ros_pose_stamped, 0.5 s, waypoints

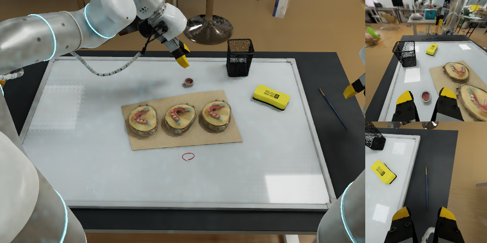R 755 -496 104, 16 20 -97, 17 -97 -18, 50. L 923 -18 111, -12 -64 -76, -98 18 0, 49. Camera 62 29 838, 64 -2 -77, -3 -100 0
right_pose: {position: {x: 0.7547, y: -0.4960, z: 0.1038}, orientation: {x: -0.988, y: -0.079, z: -0.090, w: 0.096}}
right_gripper: {position: 0.0497}
left_pose: {position: {x: 0.9229, y: -0.0184, z: 0.1110}, orientation: {x: 0.600, y: -0.722, z: 0.222, w: 0.265}}
left_gripper: {position: 0.0493}

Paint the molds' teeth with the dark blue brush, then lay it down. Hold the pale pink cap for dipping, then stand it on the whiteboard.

right_pose: {position: {x: 0.7548, y: -0.4941, z: 0.1048}, orientation: {x: -0.988, y: -0.079, z: -0.090, w: 0.098}}
right_gripper: {position: 0.0505}
left_pose: {position: {x: 0.9208, y: -0.0172, z: 0.1120}, orientation: {x: 0.600, y: -0.722, z: 0.221, w: 0.266}}
left_gripper: {position: 0.0499}
